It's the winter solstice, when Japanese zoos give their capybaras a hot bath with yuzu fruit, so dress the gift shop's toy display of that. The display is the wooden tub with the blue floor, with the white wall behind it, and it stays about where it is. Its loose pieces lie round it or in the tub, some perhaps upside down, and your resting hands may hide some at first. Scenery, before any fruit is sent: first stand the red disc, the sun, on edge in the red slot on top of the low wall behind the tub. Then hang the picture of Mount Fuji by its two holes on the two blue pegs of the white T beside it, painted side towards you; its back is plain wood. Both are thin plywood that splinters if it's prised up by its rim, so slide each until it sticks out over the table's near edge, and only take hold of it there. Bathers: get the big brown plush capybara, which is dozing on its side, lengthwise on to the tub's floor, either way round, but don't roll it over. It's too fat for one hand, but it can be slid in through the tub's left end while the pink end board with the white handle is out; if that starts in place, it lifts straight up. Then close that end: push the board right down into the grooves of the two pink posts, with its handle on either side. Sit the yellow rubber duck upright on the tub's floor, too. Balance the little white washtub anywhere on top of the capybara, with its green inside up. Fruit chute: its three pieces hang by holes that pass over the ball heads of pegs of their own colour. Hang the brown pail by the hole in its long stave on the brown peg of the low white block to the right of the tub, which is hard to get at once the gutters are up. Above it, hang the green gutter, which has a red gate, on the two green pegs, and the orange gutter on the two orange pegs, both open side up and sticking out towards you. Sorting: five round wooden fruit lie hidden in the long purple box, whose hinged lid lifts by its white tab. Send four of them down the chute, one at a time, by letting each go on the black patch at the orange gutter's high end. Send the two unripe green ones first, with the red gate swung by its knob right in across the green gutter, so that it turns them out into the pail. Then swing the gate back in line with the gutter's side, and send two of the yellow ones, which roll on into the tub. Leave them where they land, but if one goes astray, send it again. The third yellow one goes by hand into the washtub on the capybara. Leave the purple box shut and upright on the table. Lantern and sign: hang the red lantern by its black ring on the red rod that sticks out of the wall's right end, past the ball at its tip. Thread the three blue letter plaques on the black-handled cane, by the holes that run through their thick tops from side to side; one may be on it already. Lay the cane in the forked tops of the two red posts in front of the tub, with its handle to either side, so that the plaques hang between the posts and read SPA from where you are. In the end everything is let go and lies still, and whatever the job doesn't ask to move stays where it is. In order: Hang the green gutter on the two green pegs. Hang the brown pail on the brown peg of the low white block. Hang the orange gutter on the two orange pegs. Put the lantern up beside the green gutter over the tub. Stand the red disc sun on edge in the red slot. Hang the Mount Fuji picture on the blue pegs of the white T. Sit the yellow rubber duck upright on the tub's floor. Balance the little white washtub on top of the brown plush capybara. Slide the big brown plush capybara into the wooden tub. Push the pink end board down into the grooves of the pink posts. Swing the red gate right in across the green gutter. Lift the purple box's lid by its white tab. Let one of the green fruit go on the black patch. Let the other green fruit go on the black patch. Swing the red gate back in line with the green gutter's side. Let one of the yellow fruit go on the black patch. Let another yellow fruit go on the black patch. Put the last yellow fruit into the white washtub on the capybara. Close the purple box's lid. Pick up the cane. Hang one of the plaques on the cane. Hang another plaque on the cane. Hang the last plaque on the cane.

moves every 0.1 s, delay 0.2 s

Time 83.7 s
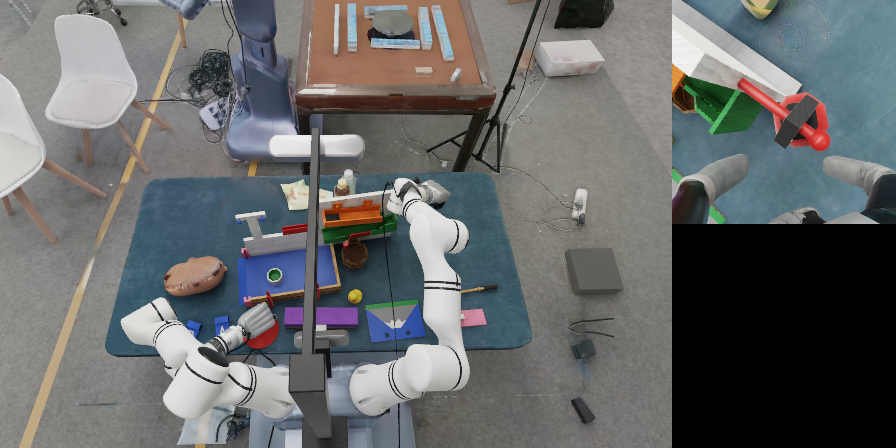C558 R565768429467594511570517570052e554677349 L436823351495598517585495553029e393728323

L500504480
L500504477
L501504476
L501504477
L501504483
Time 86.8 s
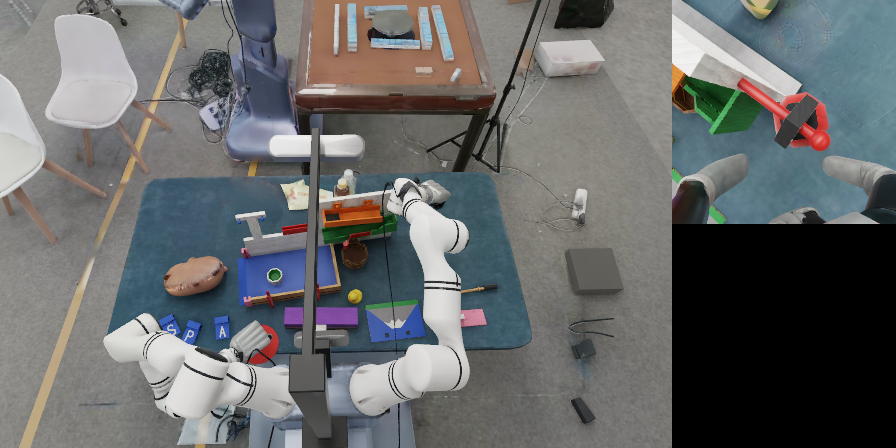C558 R565768429467594511570517570052e554677349 L437816328511599500572492569029e386728313

L497498485490488490500
L497499484490488490500
L496499485490488490500
L497499485490488490500
L496498486490488490500
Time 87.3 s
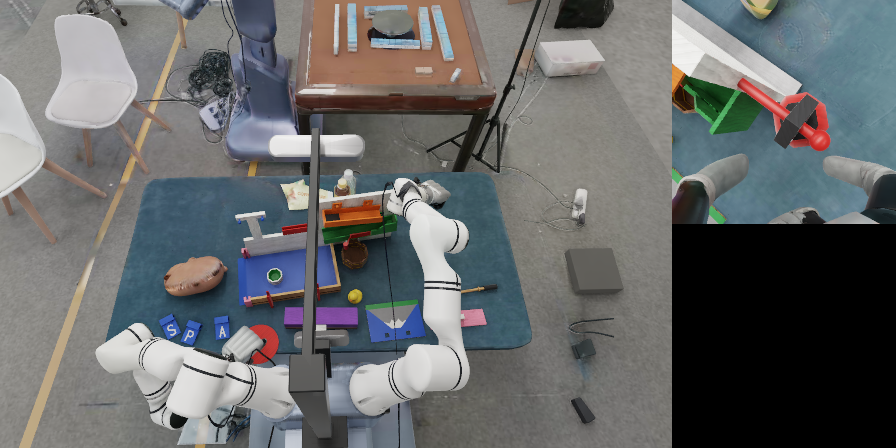C558 R565768429467594511570517570052e554677349 L436816321532594487554494584029e383728308

L497498484490488490500
L496499484490489490500
L497499484490488489500
L496500485490489490500
L496500485490489491500
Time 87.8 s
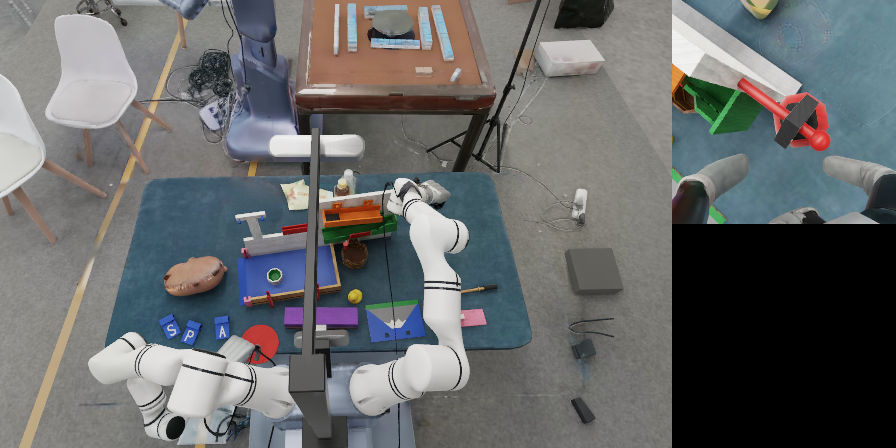C558 R565768429467594511570517570052e554677349 L436815313554582480534501594029e381728302

L496500485490489491500
L497500483489488490500
L496500483489488490500
L496500484490489491500
L496500485490489491500
